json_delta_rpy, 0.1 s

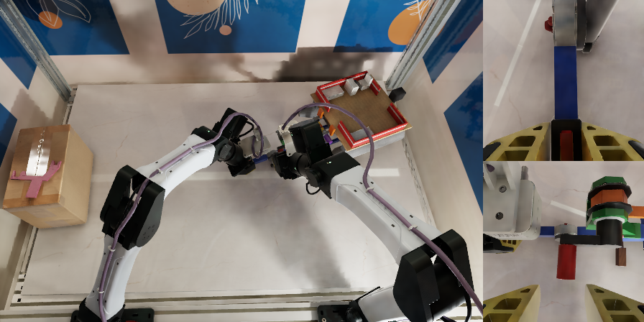R 380 -138 146, 56 22 -80, 36 -93 0, 31. L 424 -44 42, 18 -47 -86, -93 -36 0, 18. Camera -37 -10 905, 48 -1 -88, -2 -100 0

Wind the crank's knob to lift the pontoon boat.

{"right": {"position": {"x": 0.2, "y": -0.1, "z": -0.9}, "rotation": {"roll": -0.1, "pitch": 0.2, "yaw": 0.1}}, "left": {"grip": 0.10}}
